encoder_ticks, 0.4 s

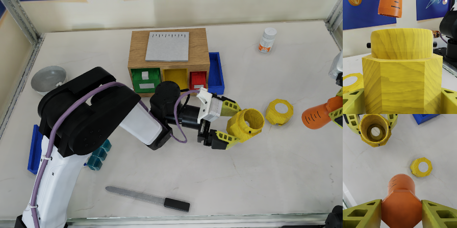R joints -9 58 73 -82 -23 -66, 197 -270 255, 41 34 -85, 84 -50 21, 36. L joints -42 131 58 77 64 3, 244 -125 108, -28 -96 1, -96 28 -8, 64. Camera -41 14 619, 54 4 -84, -1 -100 -5
1950,2704,2880,1110,1786,1298,36,1567,3541,2705,2923,2776,2081,64

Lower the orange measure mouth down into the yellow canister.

2134,2805,2978,1113,1741,1415,0,1567,3541,2705,2923,2776,2081,23
